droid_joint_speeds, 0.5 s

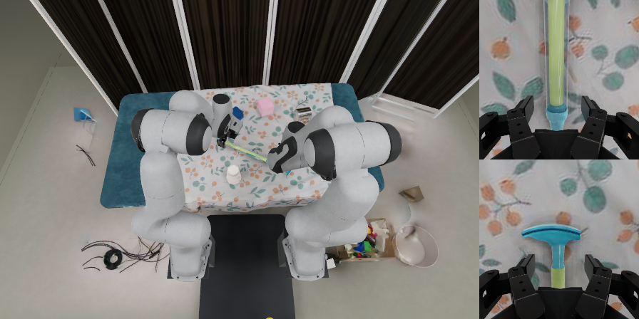R joints -4 6 12 -161 -4 166 83, 366 -190 44, 0 1 -100, -89 45 0, 61. L joints -10 23 -6 -130 5 153 52, 512 100 43, 0 0 -100, -89 45 0, 59. Camera -189 17 1173, 46 1 -89, 0 -100 -1

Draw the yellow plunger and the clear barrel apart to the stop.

[0.04, 0.13, -0.08, 0.02, -0.12, 0.10, 0.09, 0.33, -0.01, 0.08, 0.01, 0.01, 0.02, 0.06, -0.01, 0.35]
